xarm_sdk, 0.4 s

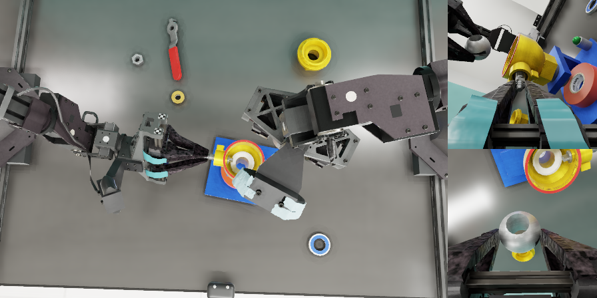R -60 -100 214, 9 1 -100, 44 89 5, 47. L -86 38 135, -12 -99 -1, -42 6 -90, 11. Camera -194 5 811, 18 -1 -98, 3 -100 1
right.set_servo_cartesian([-59.8, -100.1, 213.6, 177.2, 4.7, 153.4])
right.set_gripper_position(641)
left.set_servo_cartesian([-85.8, 37.7, 135.4, -90.8, -25.2, 173.4])
left.set_gripper_position(148)

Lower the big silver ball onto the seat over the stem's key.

right.set_servo_cartesian([-85.9, -56.1, 209.7, 177.8, 18.7, 160.5])
right.set_gripper_position(387)
left.set_servo_cartesian([-85.8, 37.6, 135.5, -90.7, -25.3, 173.4])
left.set_gripper_position(0)
